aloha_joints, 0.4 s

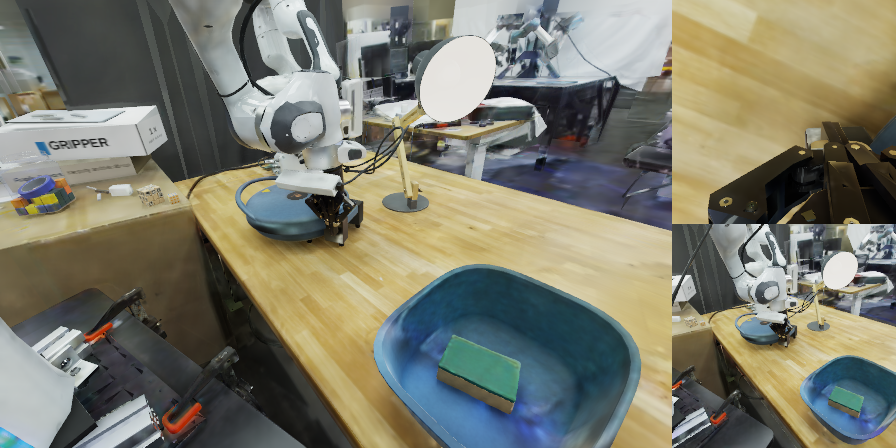R joints 2 34 -6 -123 8 161 -15, 574 -51 64, 6 -1 -100, -7 100 -2, 0. Camera 65 -417 423, 72 51 -48, 55 -84 -6
[0.029, 0.585, -0.101, -2.148, 0.138, 2.805, -0.270, 0.00]

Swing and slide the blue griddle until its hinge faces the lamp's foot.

[0.050, 0.631, -0.112, -2.053, 0.125, 2.798, -0.257, 0.00]
